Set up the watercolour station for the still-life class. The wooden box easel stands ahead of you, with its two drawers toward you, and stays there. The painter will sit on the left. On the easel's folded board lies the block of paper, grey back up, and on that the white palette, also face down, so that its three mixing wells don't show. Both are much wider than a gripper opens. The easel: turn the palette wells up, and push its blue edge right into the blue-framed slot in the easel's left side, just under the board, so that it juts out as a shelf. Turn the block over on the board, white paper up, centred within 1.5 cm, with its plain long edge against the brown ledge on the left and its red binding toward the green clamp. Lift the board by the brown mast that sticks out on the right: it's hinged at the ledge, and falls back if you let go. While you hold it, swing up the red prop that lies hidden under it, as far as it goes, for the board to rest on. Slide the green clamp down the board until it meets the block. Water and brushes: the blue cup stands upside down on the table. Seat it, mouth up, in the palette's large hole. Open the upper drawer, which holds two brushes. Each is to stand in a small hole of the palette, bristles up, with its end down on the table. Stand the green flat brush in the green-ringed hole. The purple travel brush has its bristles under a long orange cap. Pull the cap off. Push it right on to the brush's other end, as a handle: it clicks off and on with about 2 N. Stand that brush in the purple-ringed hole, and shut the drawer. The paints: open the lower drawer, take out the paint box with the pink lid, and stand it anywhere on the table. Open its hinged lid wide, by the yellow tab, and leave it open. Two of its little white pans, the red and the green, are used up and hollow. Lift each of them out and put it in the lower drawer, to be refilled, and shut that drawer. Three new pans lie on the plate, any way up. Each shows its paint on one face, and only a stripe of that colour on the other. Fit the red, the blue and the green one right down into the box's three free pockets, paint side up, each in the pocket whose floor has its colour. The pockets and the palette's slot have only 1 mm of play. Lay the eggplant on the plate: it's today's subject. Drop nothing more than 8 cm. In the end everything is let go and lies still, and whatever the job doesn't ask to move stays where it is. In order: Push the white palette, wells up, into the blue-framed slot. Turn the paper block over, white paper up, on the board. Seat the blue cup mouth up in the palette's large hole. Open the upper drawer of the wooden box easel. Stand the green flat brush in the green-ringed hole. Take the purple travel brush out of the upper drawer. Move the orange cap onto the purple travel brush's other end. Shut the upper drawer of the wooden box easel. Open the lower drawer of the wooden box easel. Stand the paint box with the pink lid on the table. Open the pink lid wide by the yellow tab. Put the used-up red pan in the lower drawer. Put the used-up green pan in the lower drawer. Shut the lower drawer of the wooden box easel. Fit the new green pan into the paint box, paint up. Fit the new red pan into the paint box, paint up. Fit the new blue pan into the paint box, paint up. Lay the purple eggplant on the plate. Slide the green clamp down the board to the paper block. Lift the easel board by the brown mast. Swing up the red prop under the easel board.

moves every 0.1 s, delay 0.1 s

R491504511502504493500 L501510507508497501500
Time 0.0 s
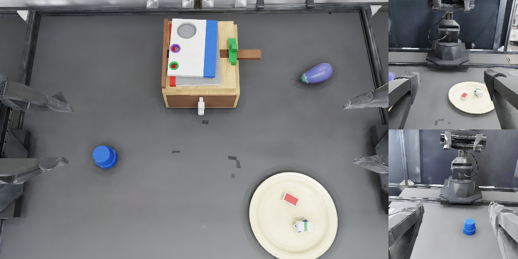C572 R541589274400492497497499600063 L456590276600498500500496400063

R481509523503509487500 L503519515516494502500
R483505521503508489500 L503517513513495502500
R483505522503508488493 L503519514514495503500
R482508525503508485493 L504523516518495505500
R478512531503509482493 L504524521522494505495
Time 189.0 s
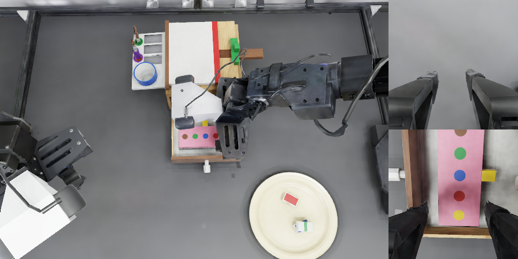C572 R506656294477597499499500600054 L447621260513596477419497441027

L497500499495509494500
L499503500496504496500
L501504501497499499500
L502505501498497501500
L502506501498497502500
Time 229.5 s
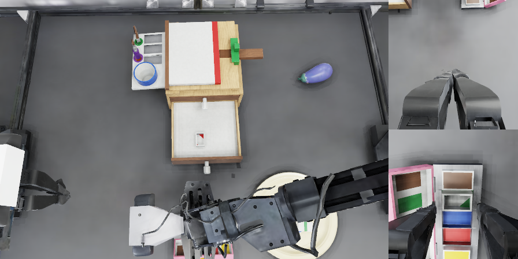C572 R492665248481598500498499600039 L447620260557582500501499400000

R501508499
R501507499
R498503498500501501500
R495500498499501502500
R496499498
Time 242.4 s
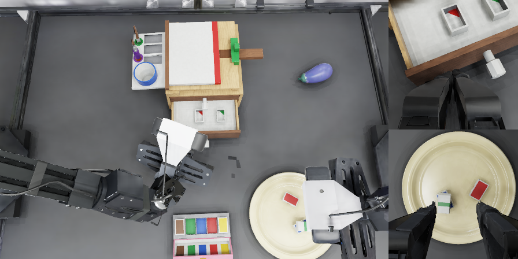C572 R543639253466594501501500600038 L491664296525568569593501464000

L498488531
L498488527
L499488523
L499488521
L499488518
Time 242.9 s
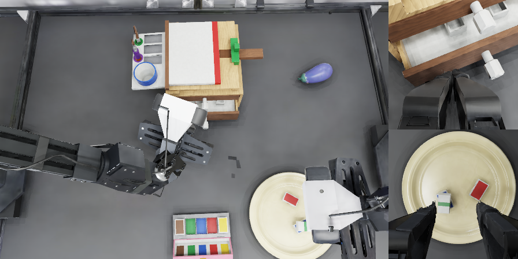C572 R543640253466594501501500600038 L491664305525568569593501465000

L499488515
L500488514
L500488514
L500489515
L500488513
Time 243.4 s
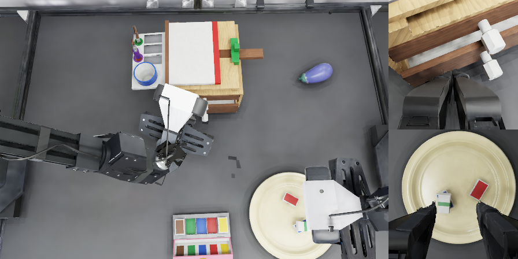C572 R543640253466594501501500600038 L491664309525568569593501464000

L500488510
L500488507
L500488506
L500488506
L500490505
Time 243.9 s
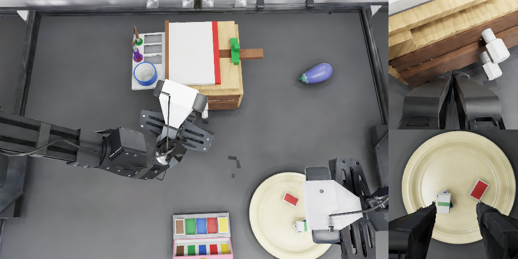C572 R543640253466594501501500600038 L491663311526568569593501464000

L499493504
L499497502
hold
hold
hold
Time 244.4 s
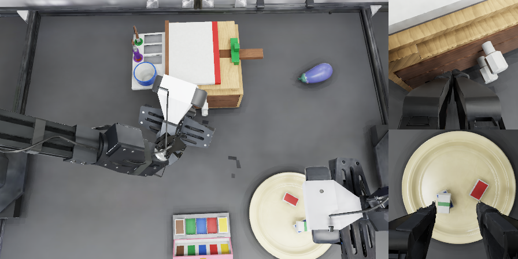C572 R543640253466594501501500600038 L491661312526567569594500465000

hold
R500505497500500496500 L499490489499500499514
R501509494500501491500 L498479478499501500505
R500512491500502488500 L498471470
R498507492499502491500 L499478471499503500500
R501510491499502489491 L493479472497509500506
R504514490499503485491 L487478473494516501507
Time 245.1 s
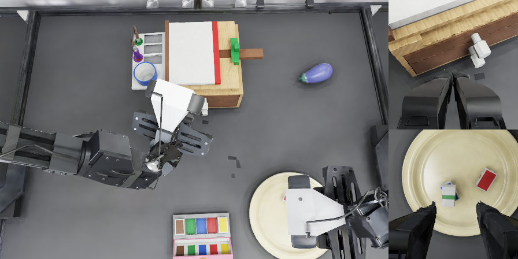C572 R544645250481598501504500600035 L489652304528568568592500462002

R502510492499503488495 L489483479495514501506
R503517495499502490500 L490488482495514500505
R504526497499502492500 L489492483495516500505
R504527498499502493500 L491492484495515500500
R502517500499501496500 L489490484495517499505
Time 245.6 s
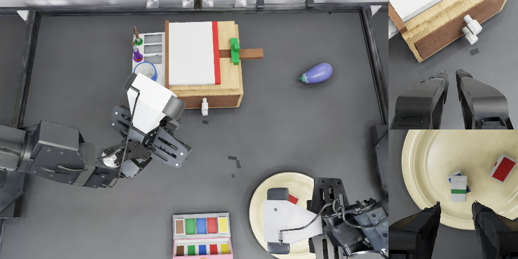C572 R547654247497600501506499600030 L484645298540572557583498444008

R501507502 L486488483495520498500
R500501503 L483486482495522496507
R500500503 L483486481496522495505
R500499503 L483486481497522493507
R500499502 L483486481498522493500
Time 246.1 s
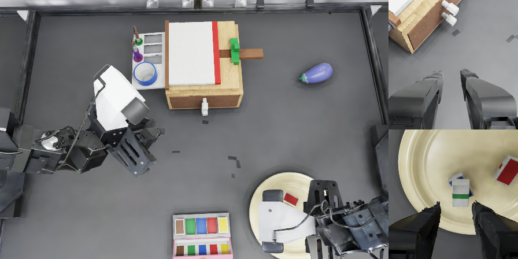C572 R547657247500600500507500600030 L476636292561571536559490420019

L483486481500522492507
L483487481501522491505
L483487480502521490507
L483487481502520489505
L483487480504520488507
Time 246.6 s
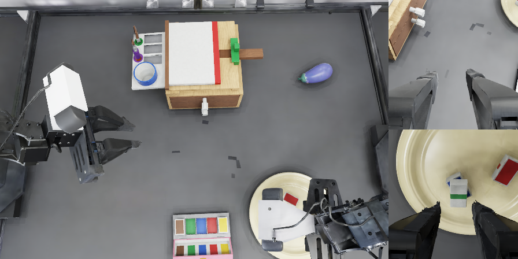C572 R547657248500600500507500600030 L468628285580558516529486405030

L484488481505519488500
L490494486503512493500
L492496487503510494500
L492496487504510493500
L492495488503510493500
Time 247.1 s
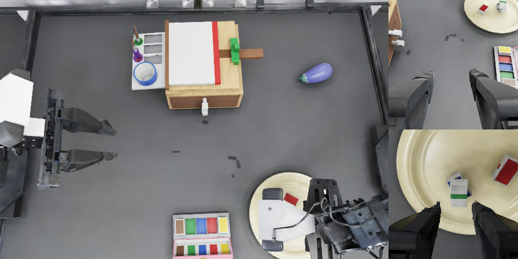C572 R547657247500600500507500600030 L462621280590544503506494400034

L496499491500506495500
L498500493500505497508
L499499493500505497508
L499498493501505497505
L500498492501505497500
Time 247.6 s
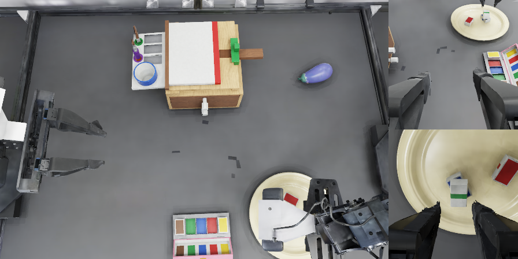C572 R547657247500600500507500600030 L459618278594535497498497400042

L500499492501505497500
L500499492500505497500
L501500494499504498500
L502502496
L503504497
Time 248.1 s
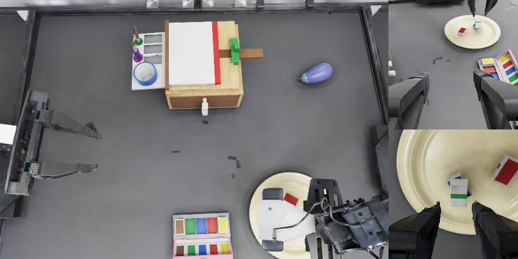C572 R547657247500600500507500600030 L458615276595529493493501400042

L503505498
L503506497498501502500
L503506497498501502500
L503505498498500502500
L502503498
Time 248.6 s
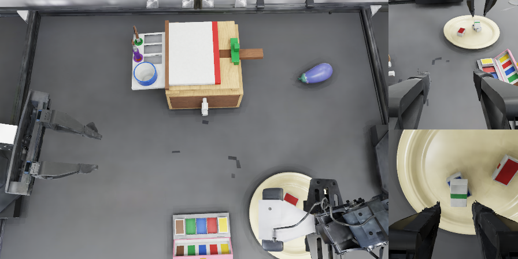C572 R547657247500600500507500600030 L459616276595530493493500400042

L501502498
hold
hold
hold
hold
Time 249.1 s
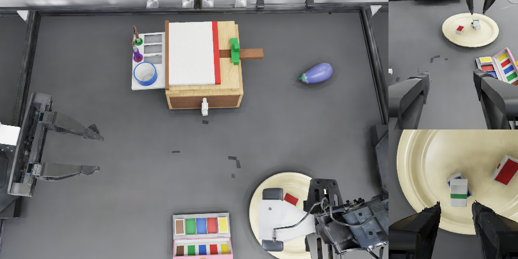C572 R547657247500600500507500600030 L459617275595531493492500400042

R503508502501500499500
R506514502501500498500
R507518503501500497500
R507518503502500496500
R506514502501500497500
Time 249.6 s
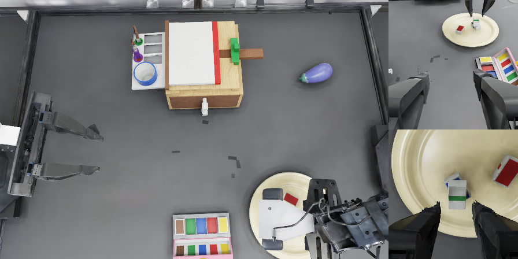C572 R548660248501600501507499600030 L459617275595531493493500400042

R504513502
R502512501
R502510501
R500508500500500500500
R497505499500500502500
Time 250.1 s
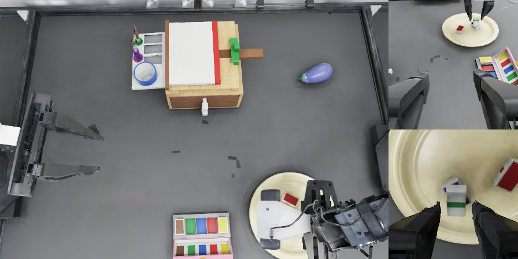C572 R549663248502600501507499600030 L459617275595531493493500400042

R496504499
R499504500
R501504500
R501504500
R501504501
R501503501
R501503501
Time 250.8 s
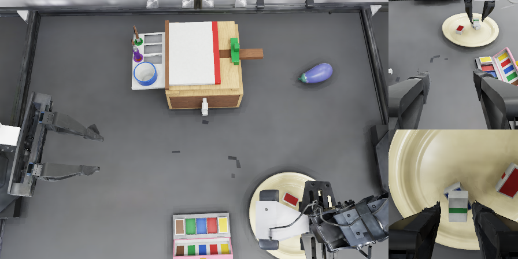C572 R547664248500600500507500600030 L459617275595531493493500400042

R500502500
R501502500
hold
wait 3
R500500499499500500495
R500500499499500500495
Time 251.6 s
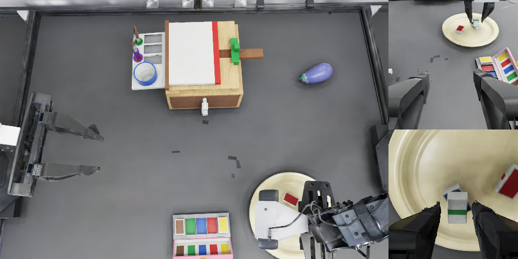C572 R547664248500600501508499600028 L459617275595531493493500400042

R500500500500500500490
R500500501500499500490
R500500500500499500490
R501500500500500500491
R500500501500500500495
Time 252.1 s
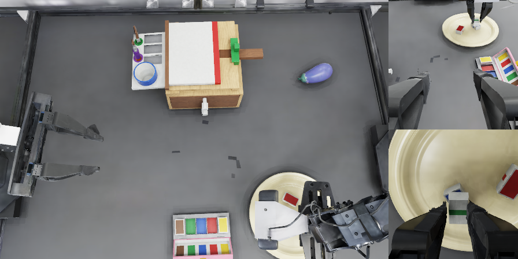C572 R547664248500600500507500600018 L459617275595531493493500400042

R501500500500500500495
R500500500500500500495
R501500501500500500505
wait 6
R498490499499500501500 L515499499496503497500
R496482497499500502500 L530498498491505495500
R493475496499500503500 L539496500488504493500
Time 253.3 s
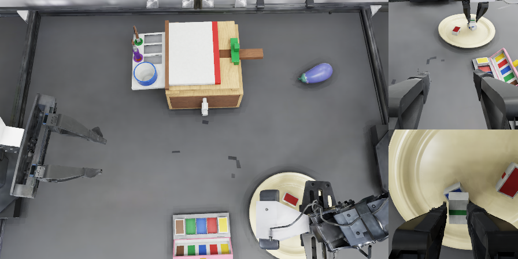C572 R548663248500600500507500600018 L463617274595529488488496401042

R494471499497502506500 L542495500490502488505
R498470502496505507500 L543495499491501484505
R500475504497506507500 L536496499492499485500
R497483506495509510500 L536494499496496483500
R491488506493512514500 L538494498500494480500
